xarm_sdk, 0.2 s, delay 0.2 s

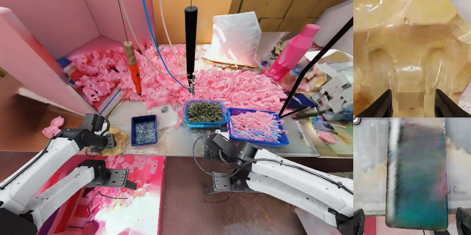R 135 -230 46, 44 2 -90, 0 -100 -2, 93. L 151 318 55, 27 7 -96, 32 -95 2, 45. Camera -85 -48 663, 56 3 -82, 3 -100 -2
right.set_servo_cartesian([134.9, -230.0, 46.1, -178.7, -26.3, -0.7])
right.set_gripper_position(807)
left.set_servo_cartesian([150.6, 318.4, 55.3, 179.0, -16.1, 19.0])
left.set_gripper_position(389)

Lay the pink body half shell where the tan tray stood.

right.set_servo_cartesian([151.8, -201.7, 83.1, -179.8, -23.5, -5.3])
right.set_gripper_position(813)
left.set_servo_cartesian([169.7, 366.4, 96.6, 180.1, -14.8, 29.5])
left.set_gripper_position(388)
